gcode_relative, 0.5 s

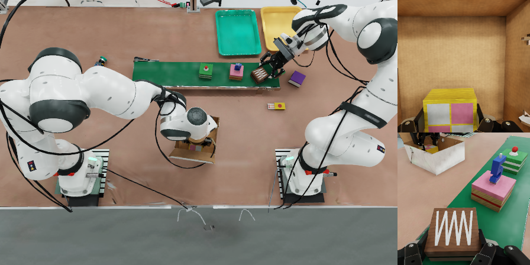R 451 -360 96, -40 71 -57, 87 49 0, 67. L 85 -18 45, 0 0 -100, -15 -99 0, 67. Camera -224 -12 1124, 33 -2 -95, -1 -100 1

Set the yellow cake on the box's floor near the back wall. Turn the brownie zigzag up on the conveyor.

T1 G91 G1 X-0.3 Y-0.3 Z1.0 A0.0 B0.0 C0.0 S51.7
T2 G91 G1 X-0.1 Y0.3 Z0.0 A0.0 B0.0 C0.0 S52.1
